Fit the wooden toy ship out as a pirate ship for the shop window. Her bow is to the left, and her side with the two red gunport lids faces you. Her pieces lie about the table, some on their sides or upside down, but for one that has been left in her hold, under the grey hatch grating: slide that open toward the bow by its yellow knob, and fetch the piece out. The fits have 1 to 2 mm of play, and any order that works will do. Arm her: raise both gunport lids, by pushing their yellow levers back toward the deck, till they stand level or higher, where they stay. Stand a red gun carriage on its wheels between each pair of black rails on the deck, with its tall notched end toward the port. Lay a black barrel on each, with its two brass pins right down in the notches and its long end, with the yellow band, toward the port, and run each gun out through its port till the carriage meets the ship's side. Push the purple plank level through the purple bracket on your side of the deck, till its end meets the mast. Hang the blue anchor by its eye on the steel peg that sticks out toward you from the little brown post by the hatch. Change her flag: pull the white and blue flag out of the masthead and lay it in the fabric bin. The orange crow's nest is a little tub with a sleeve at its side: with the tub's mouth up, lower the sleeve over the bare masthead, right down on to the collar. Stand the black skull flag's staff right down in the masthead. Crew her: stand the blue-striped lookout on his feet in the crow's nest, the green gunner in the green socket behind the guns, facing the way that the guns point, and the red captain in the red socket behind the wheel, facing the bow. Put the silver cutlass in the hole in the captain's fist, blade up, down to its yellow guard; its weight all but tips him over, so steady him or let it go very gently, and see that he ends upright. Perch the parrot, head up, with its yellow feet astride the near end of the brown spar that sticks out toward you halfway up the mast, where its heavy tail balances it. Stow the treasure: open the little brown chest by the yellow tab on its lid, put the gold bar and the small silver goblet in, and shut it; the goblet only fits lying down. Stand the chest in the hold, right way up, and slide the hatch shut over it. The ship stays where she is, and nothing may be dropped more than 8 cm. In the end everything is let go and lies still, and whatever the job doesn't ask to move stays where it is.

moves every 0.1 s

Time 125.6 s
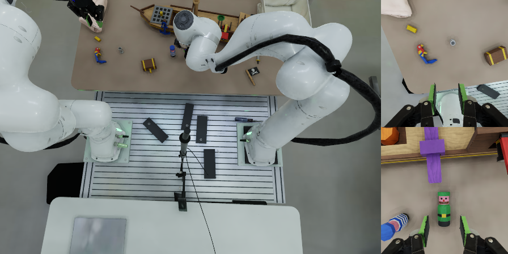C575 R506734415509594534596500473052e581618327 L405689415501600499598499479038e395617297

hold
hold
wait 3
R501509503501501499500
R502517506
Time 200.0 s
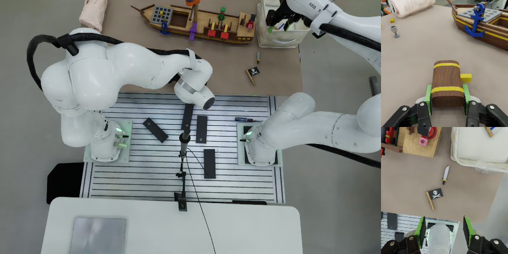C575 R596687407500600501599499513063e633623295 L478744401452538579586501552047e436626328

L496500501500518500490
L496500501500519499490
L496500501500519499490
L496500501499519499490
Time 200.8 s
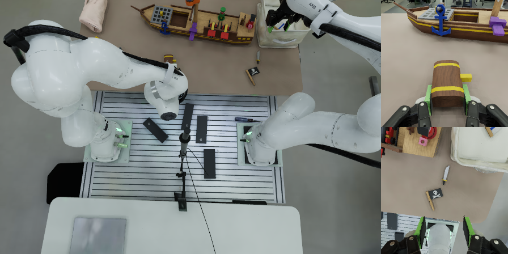C575 R596687407500600501599499513063e633623295 L477744401499536593600501500047e417617326

L497500501503510500490
L499501500501503500490
L502499500
hold
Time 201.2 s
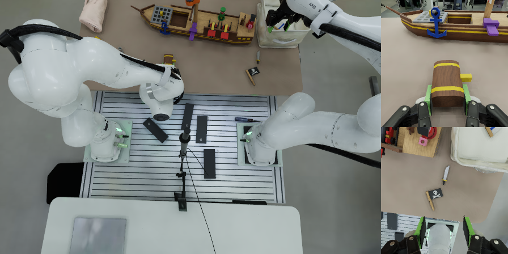C575 R596687407500600501599499513063e633623295 L477744402505535594600501495047e415617327

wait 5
L500503500
L500505500
L500507500
L501507501
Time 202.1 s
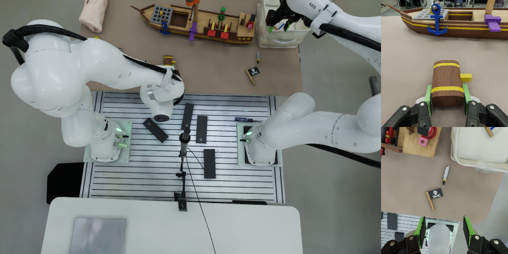C575 R596687407500600501599499513063e633623295 L476746401504535594600501495047e417617327

L502504501
L502501501
hold
hold
hold
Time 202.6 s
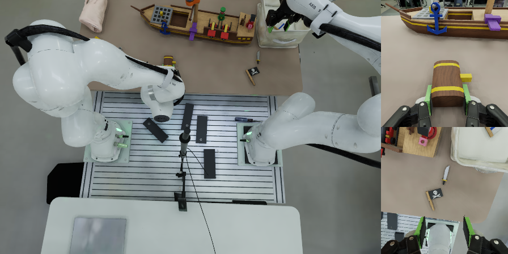C575 R596687407500600501599499513063e633623295 L476747401504534594600501495047e418618327

L500500500499500499516
L500500500499500500516
L500500500499500500516
L500500501500500500510
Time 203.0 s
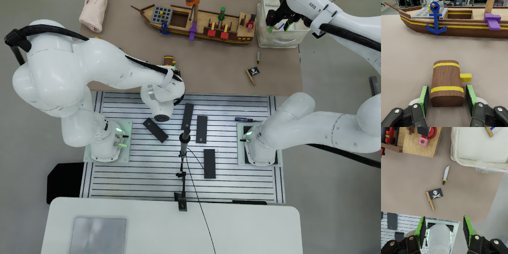C575 R596687407500600501599499513063e633623295 L477747401505535593600501495061e418618327

L499492491
L499484481
L499479476499499500500
L499481479498498499500
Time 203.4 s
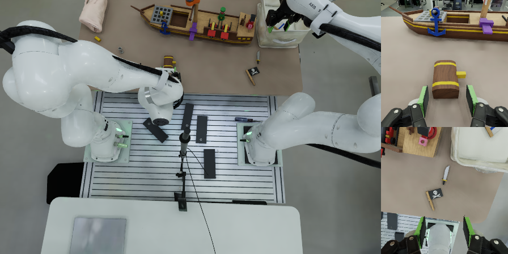C575 R596687407500600501599499513063e633623295 L477741395505536593600500495063e410616324

L502490492493493497500
L505495499489489495500
L509496506486484495500
L510496506486482495500
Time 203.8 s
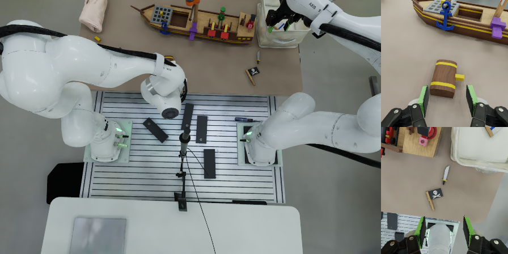C575 R596687407500600501599499513063e633623295 L479738395492550586599492514063e406615324

L512496504487480495500
L512497503488480496500
L511497504489479497500
L511496504490478498500
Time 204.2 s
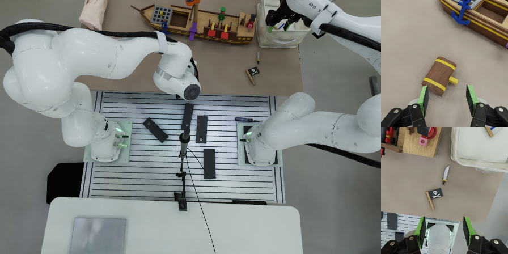C575 R596687407500600501599499513063e633623295 L483736397475563573591490540063e411616326

L511496504492477500500
L512496504493477501500
L512495503494477502500
L512494503494476503500
